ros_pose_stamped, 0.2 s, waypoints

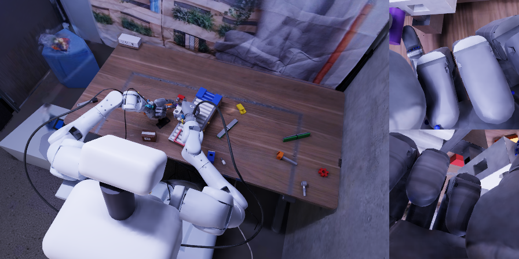R 547 104 86, 20 44 -88, -97 18 -13, 59, tips -56 -130 242, -55 -205 242, -19 -135 144, 4 -133 146, 21 -137 140. L 575 140 93, 36 -93 -12, -5 11 -99, 11, tips -76 156 213, -77 177 215, -35 142 114, -14 142 110, 7 145 107. Camera -170 -242 1221, 48 18 -86, 34 -94 0
right_pose: {position: {x: 0.5469, y: 0.1041, z: 0.0856}, orientation: {x: -0.632, y: 0.734, z: 0.104, w: 0.225}}
right_gripper: {position: 0.0590}
right_thumb: {thumb_x: -0.0565, thumb_y: -0.1302, thumb_z: 0.2417}
right_index: {index_x: -0.0546, index_y: -0.2052, index_z: 0.2416}
right_middle: {middle_x: -0.0189, middle_y: -0.1354, middle_z: 0.1436}
right_ring: {ring_x: 0.0043, ring_y: -0.1326, ring_z: 0.1463}
right_little: {little_x: 0.0211, little_y: -0.1369, little_z: 0.1397}
left_pose: {position: {x: 0.5752, y: 0.1404, z: 0.0934}, orientation: {x: -0.141, y: 0.734, z: -0.653, w: 0.119}}
left_gripper: {position: 0.0112}
left_thumb: {thumb_x: -0.0758, thumb_y: 0.1558, thumb_z: 0.2129}
left_index: {index_x: -0.0769, index_y: 0.1773, index_z: 0.2147}
left_middle: {middle_x: -0.0351, middle_y: 0.1418, middle_z: 0.1135}
left_ring: {ring_x: -0.0139, ring_y: 0.1417, ring_z: 0.1096}
left_little: {little_x: 0.0071, little_y: 0.1450, little_z: 0.1071}

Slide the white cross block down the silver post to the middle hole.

right_pose: {position: {x: 0.5472, y: 0.1040, z: 0.0859}, orientation: {x: -0.632, y: 0.734, z: 0.103, w: 0.225}}
right_gripper: {position: 0.0688}
right_thumb: {thumb_x: -0.0564, thumb_y: -0.1300, thumb_z: 0.2417}
right_index: {index_x: -0.0545, index_y: -0.2047, index_z: 0.2416}
right_middle: {middle_x: -0.0189, middle_y: -0.1354, middle_z: 0.1437}
left_pose: {position: {x: 0.5752, y: 0.1403, z: 0.0934}, orientation: {x: -0.141, y: 0.734, z: -0.653, w: 0.119}}
left_gripper: {position: 0.0264}
left_thumb: {thumb_x: -0.0759, thumb_y: 0.1555, thumb_z: 0.2130}
left_index: {index_x: -0.0769, index_y: 0.1771, index_z: 0.2147}
left_middle: {middle_x: -0.0351, middle_y: 0.1417, middle_z: 0.1136}
